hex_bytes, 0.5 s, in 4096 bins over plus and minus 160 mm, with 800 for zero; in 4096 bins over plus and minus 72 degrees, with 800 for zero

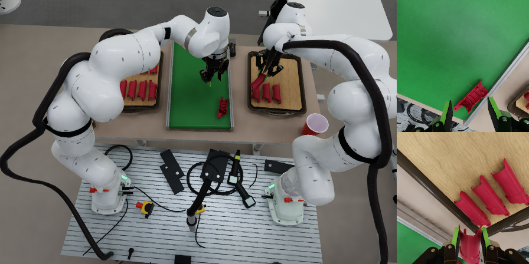R 325 958 748, -14 97 -20, 74 -3 -67, 36. L 87 917 683, 7 99 -11, 81 1 58, 57. Camera 1085, 1 91 42, 100 -1 0

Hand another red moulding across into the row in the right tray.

C14C4191172879A4DEFFB597814A7A826790BE05A3
